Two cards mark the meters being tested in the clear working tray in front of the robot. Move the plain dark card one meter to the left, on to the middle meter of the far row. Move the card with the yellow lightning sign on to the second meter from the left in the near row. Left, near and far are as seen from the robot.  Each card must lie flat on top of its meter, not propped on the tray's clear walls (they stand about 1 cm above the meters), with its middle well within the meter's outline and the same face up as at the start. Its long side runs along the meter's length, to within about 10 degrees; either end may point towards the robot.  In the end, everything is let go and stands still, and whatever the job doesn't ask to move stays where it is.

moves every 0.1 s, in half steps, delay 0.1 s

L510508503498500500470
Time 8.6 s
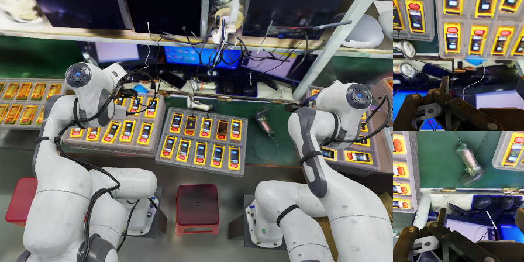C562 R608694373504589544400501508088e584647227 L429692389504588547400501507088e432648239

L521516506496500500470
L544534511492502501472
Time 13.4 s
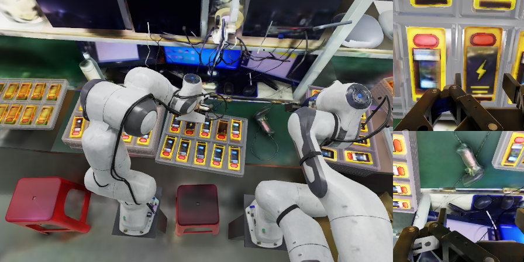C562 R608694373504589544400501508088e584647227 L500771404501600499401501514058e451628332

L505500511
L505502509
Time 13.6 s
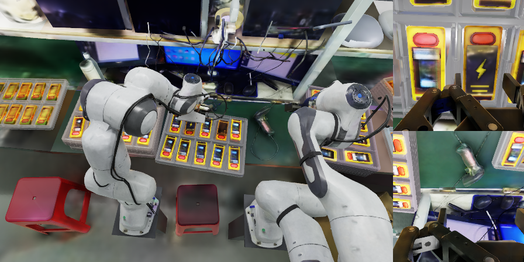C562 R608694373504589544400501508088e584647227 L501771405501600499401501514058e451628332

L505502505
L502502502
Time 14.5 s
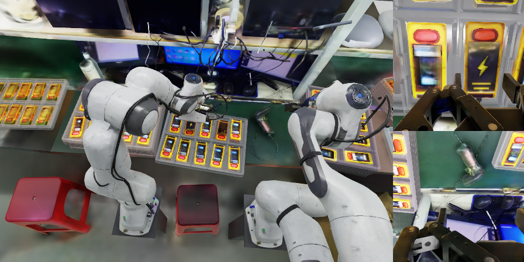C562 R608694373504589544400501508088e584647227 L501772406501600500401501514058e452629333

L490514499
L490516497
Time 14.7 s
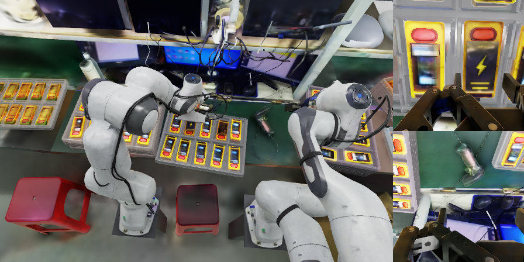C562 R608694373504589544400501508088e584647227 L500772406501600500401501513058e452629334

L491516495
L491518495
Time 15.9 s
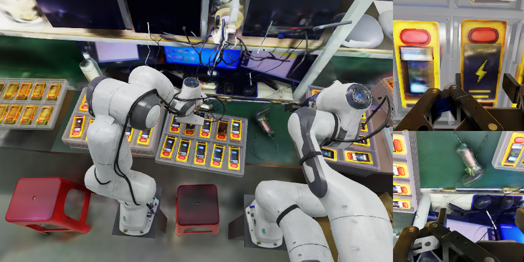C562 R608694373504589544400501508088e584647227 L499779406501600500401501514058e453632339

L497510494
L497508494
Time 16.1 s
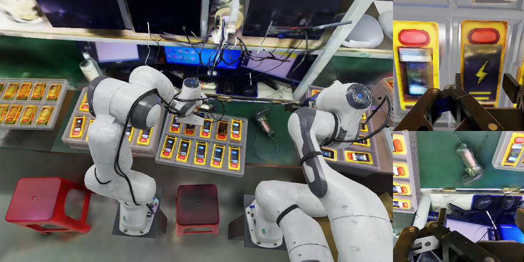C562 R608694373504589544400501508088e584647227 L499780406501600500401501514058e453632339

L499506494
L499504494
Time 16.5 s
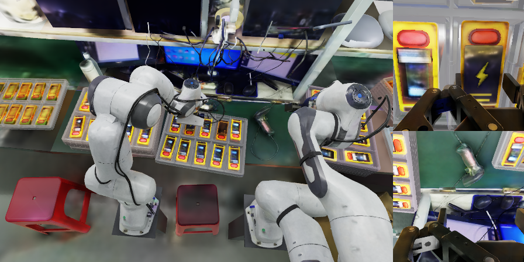C562 R608694373504589544400501508088e584647227 L499781406501600500401501514058e453632340

L498504496
L498504496
L498504496
L500506496
L500506496
L500506496
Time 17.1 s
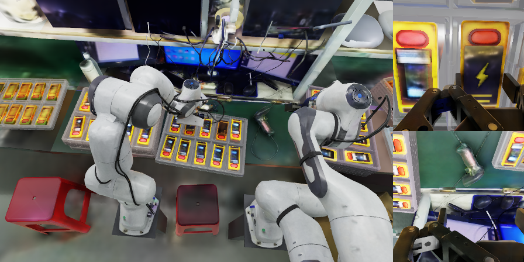C562 R608694373504589544400501508088e584647227 L499781406501600500401501514058e453633340

L498506496
L498506496
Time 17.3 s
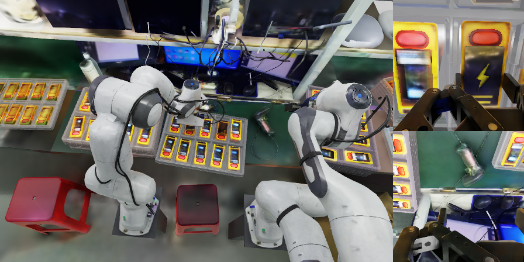C562 R608694373504589544400501508088e584647227 L499782406501600500401501514058e454633340

L498506496
L498508496
L498510496
L498512496
L500500500
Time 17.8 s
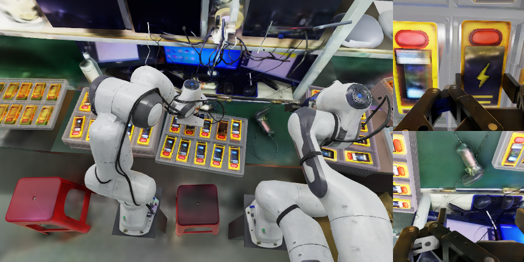C562 R608694373504589544400501508088e584647227 L499782406501600500401501514057e454633340

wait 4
L500498500
L500498500500500500494
L500498500500500500494
L500498500500500500495
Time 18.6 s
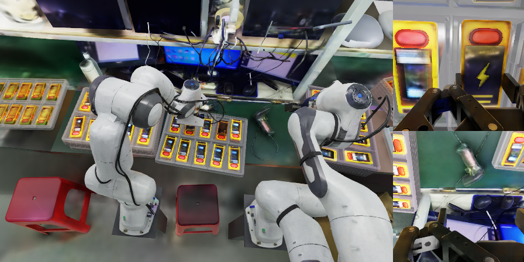C562 R608694373504589544400501508088e584647227 L500781407501600501401501514051e454633340

L498500496
L498500496
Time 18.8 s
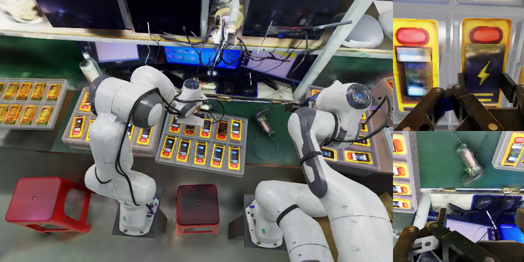C562 R608694373504589544400501508088e584647227 L500782407501600501401501514052e454633340

L498500496
L498500496
L498500496
L498500496
L498500496
L498500496500500500485
L498500496500500500485
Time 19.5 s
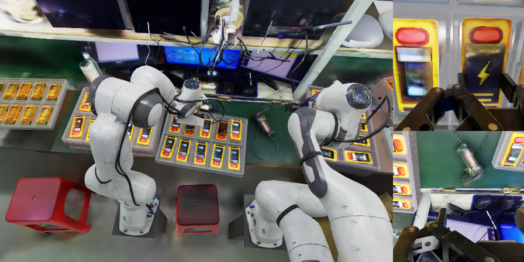C562 R608694373504589544400501508088e584647227 L500781407501600501401501514049e454633340

L497500494498500500487
L499502494498500500491
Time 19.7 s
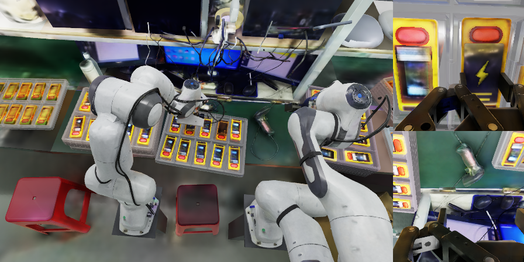C562 R608694373504589544400501508088e584647227 L499781407501600501401501514046e454633340

L499502494498500500491
L499502494498500500491
L499502494
L499502494
L499502494
L499502494
L499502494
L499502494
L499502494
L499502494
L499502494
L499502494
L499502494
L499502494
L499490494
L499478494
L497456488
L496436480
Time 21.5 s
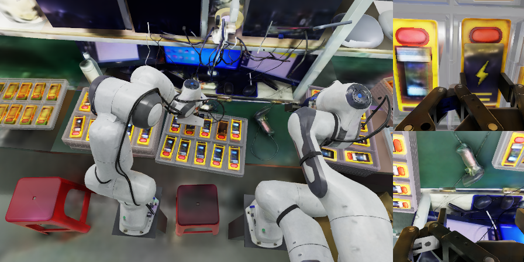C562 R608694373504589544400501508088e584647227 L499781405500600499401500513047e453632339

L489434457502504500490
L480436436504506500490
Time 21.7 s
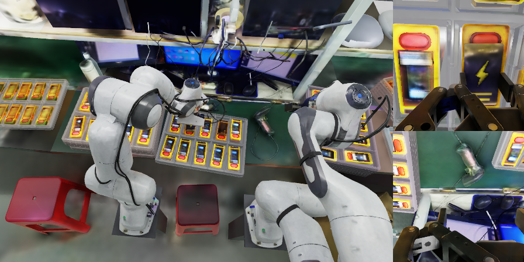C562 R608694373504589544400501508088e584647227 L500779404500600498401500513047e453631337

L479448440506504499490
L471460429506504497490
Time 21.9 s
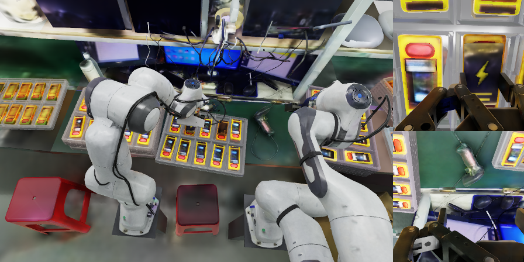C562 R608694373504589544400501508088e584647227 L499777399499600498401500515047e452629333

L471466427506506497490
L472470421508506497490
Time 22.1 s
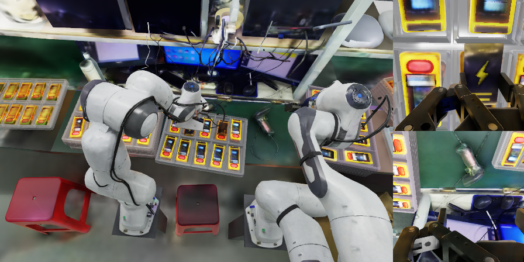C562 R608694373504589544400501508088e584647227 L497776393499600497401500515047e451627329

L472472415508506497490
L471470413510506497490
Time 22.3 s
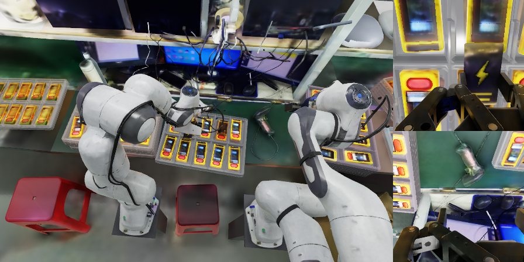C562 R608694373504589544400501508088e584647227 L494776384499600496401500517047e450625323

L477470428509506495490
L478470432512506497490
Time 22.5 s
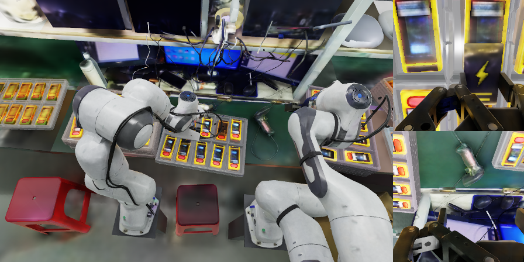C562 R608694373504589544400501508088e584647227 L492776377499600496402500518047e450623319

L481470440512504497490
L486472453512502497490
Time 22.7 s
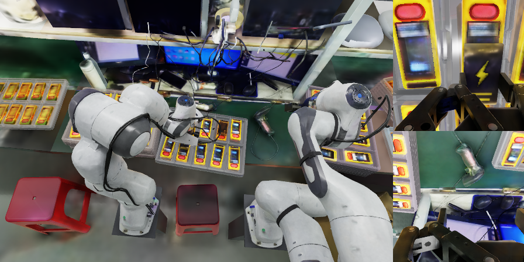C562 R608694373504589544400501508088e584647227 L491776373499600496402500518047e449623315

L492484465511502495490
L495494478511502495490
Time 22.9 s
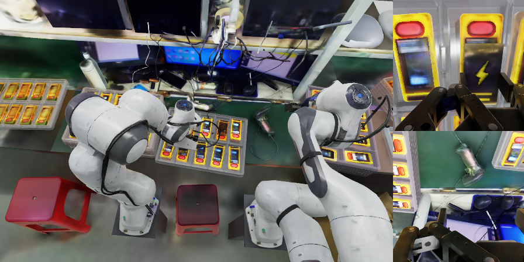C562 R608694373504589544400501508088e584647227 L490776369499600496402499518047e449622312

L498502486509502495490
L501500494510502497490
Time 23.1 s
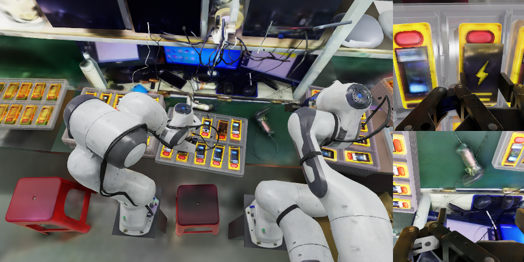C562 R608694373504589544400501508088e584647227 L489777367499600497402500519046e449622311

L506500501508502497490
L511502509507502495490
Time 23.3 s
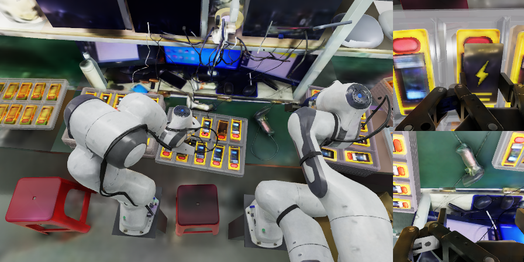C562 R608694373504589544400501508088e584647227 L488778366499600497402499519046e449622311

L512506513507500495490
L512510513507500495490
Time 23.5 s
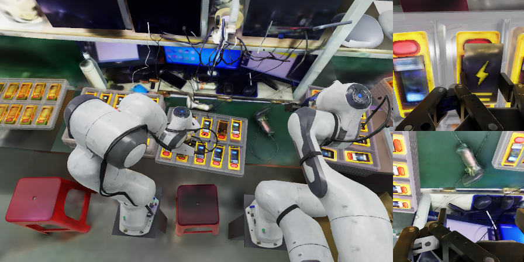C562 R608694373504589544400501508088e584647227 L488778366499600498402500519047e449622311

L512510513506500497490
L512512513506500497490
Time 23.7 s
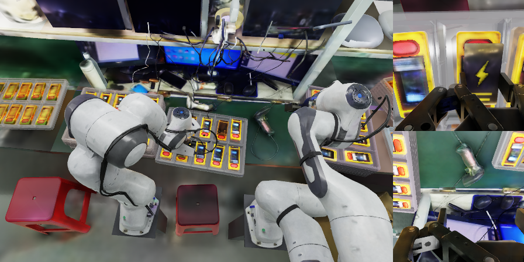C562 R608694373504589544400501508088e584647227 L488779365500600498402500519046e449622312

L512512515506500497490
L512508517506500497490
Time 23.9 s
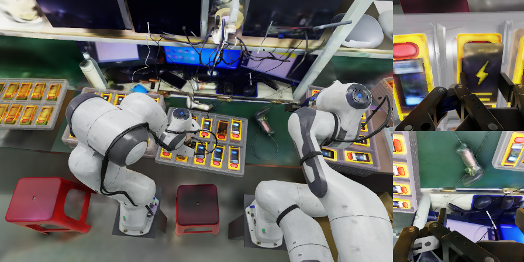C562 R608694373504589544400501508088e584647227 L488780365499600498402500520046e449622313

L510504519506500497490
L511500521506500497490
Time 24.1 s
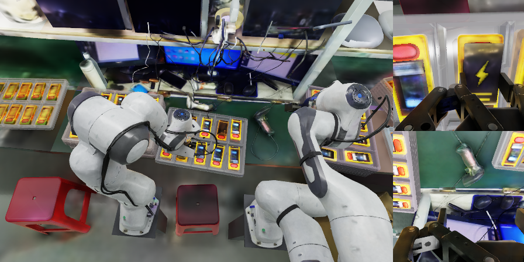C562 R608694373504589544400501508088e584647227 L488781364499600498402500520046e450622314

L511498521506500497490
L511498521506498497490
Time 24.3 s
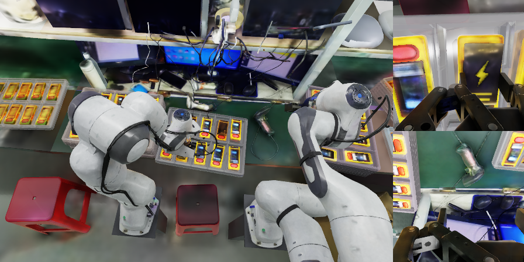C562 R608694373504589544400501508088e584647227 L488781364499600498402500520047e450622314

L511498521506498497490
L508498519506498497490
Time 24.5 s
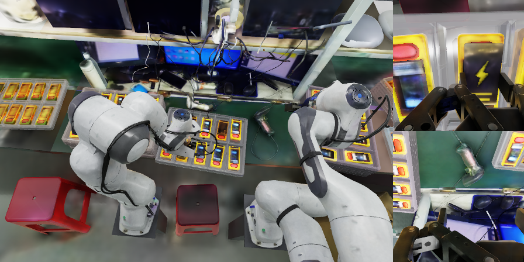C562 R608694373504589544400501508088e584647227 L489781366500600500402500519047e450622314

L508500513
L507500509
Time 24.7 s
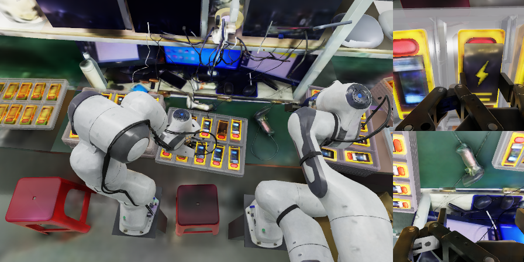C562 R608694373504589544400501508088e584647227 L489781367500600501402500519047e450623315

L506500503
L504500502
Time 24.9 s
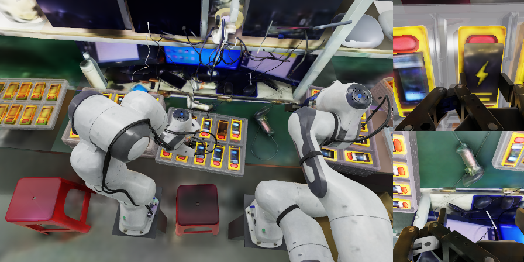C562 R608694373504589544400501508088e584647227 L489781367501600501402500519047e450623315

hold
hold
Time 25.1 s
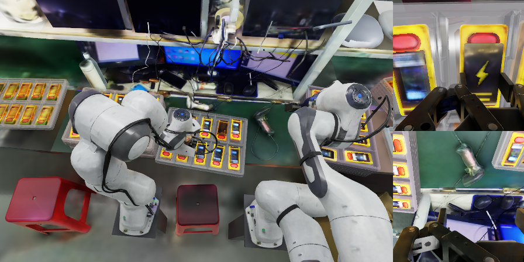C562 R608694373504589544400501508088e584647227 L490781367501600501402501519047e450623316

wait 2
L498500498
L498502498
L498502498500500500514
